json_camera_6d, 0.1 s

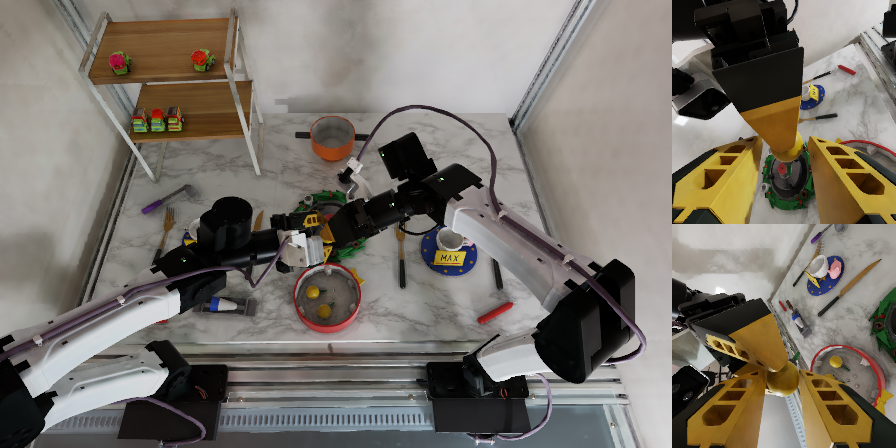R -8 17 683, -86 38 35, 34 -10 94, 29. L -21 21 681, 89 -15 44, 13 99 9, 41. Camera 850, 1 -50 -86
{"right": {"position": [-0.008, 0.017, 0.683], "rotation": [-0.389, -0.920, 0.042, 0.338, -0.100, 0.936], "gripper": 0.029}, "left": {"position": [-0.021, 0.021, 0.681], "rotation": [0.446, 0.020, -0.895, 0.128, 0.988, 0.086], "gripper": 0.041}}

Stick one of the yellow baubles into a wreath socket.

{"right": {"position": [-0.008, 0.017, 0.683], "rotation": [-0.390, -0.920, 0.044, 0.339, -0.099, 0.936], "gripper": 0.023}, "left": {"position": [-0.031, 0.027, 0.680], "rotation": [0.461, 0.005, -0.887, 0.116, 0.991, 0.066], "gripper": 0.042}}
